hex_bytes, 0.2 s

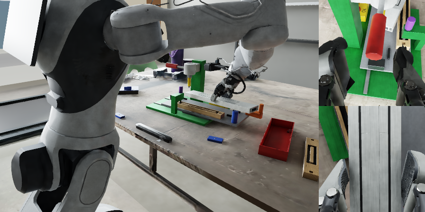R 252 331 962, -32 82 47, 82 -1 57, 60. L 26 208 1220, 80 35 -48, -52 0 -86, 46. Camera 445, 0 36 93, 100 0 0

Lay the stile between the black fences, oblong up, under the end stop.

9128D592F8CE83D6E6D877F68088077F77F87FE9F6
